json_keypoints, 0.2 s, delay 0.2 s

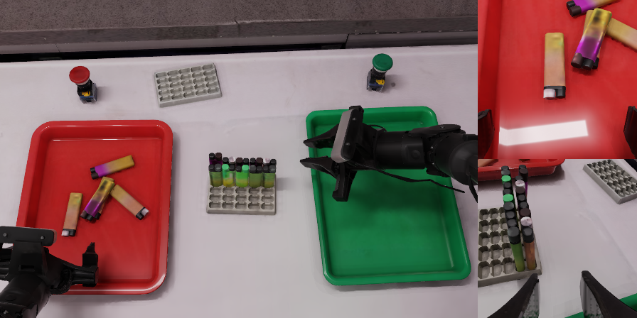R 377 -140 88, 30 78 -55, 95 -31 7, 30. L 247 276 48, 68 -5 -73, -11 -99 -4, 100. Camera -2 0 871, 43 -2 -90, -6 -100 0
{"right": {"points": [341.3, -233.7, 153.2, 353.0, -131.9, 85.9, 400.7, -147.4, 89.6]}, "left": {"points": [165.9, 281.1, 136.5, 240.4, 216.3, 45.8, 254.1, 335.0, 51.2]}}

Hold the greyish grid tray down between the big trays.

{"right": {"points": [339.3, -229.4, 157.9, 346.7, -120.4, 102.4, 393.9, -134.6, 102.7]}, "left": {"points": [171.7, 280.9, 140.4, 248.5, 215.2, 52.3, 262.1, 334.0, 56.9]}}
